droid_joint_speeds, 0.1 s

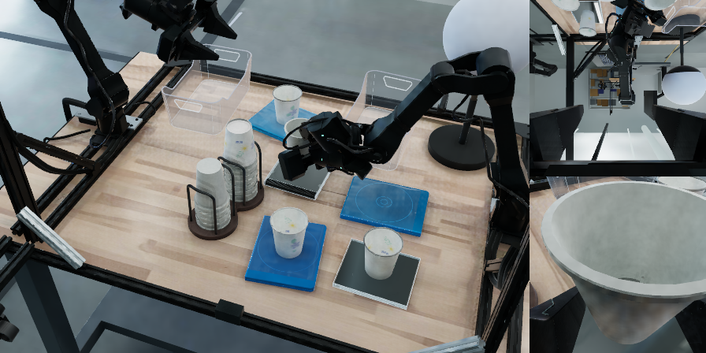R joints 9 112 50 23 39 26, 33 -6 74, 52 72 -47, 81 -58 0, 58. L joints -18 58 63 -26 -16 -6, -60 130 358, -2 -94 -34, 100 -2 0, 79. Camera -977 -293 917, 70 26 -66, 34 -94 0

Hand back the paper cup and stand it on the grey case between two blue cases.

[0.03, 0.18, -0.02, 0.14, 0.12, 0.11, 0.30, 0.00, 0.00, 0.00, 0.00, 0.00, 0.00, 0.00]
